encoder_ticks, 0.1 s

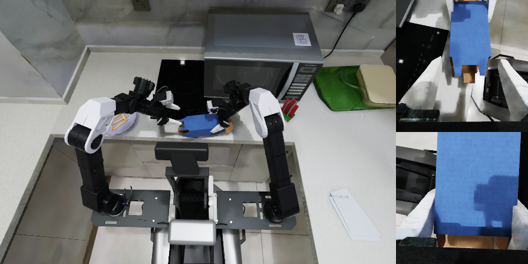R joints 20 139 -102 47 45 -76, 363 -61 72, -17 68 -71, 98 19 -5, 81. L joints -20 115 -70 10 -48 43, 339 85 163, 12 -80 -59, -99 -15 1, 71. Camera -147 -36 888, 49 3 -87, 4 -100 -2
2280,3633,890,2578,2557,1182,81,1817,3351,1253,2166,1497,2539,71

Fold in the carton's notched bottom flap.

2245,3576,965,2493,2634,1202,68,1868,3384,1092,2350,1430,2629,40
